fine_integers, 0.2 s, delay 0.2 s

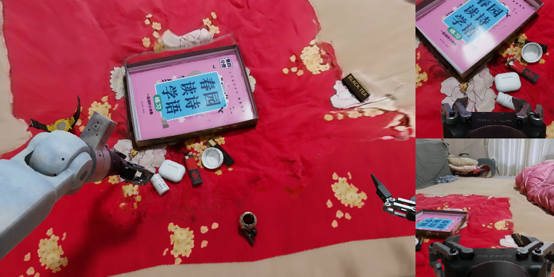R 415 -327 197, 92 27 -29, 28 -96 -1, 103. L 519 187 82, 23 -32 -92, -65 -75 9, 78. Camera 184 75 1030, 37 -5 -93, -13 -99 0
41541,-32676,19685,-23680,-3224,-17529,10340,51911,18688,8226,27021,-9838,4905,7837

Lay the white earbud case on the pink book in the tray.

41541,-32677,19685,-23680,-3224,-17529,10340,50943,16041,7667,27212,-8941,5079,7874
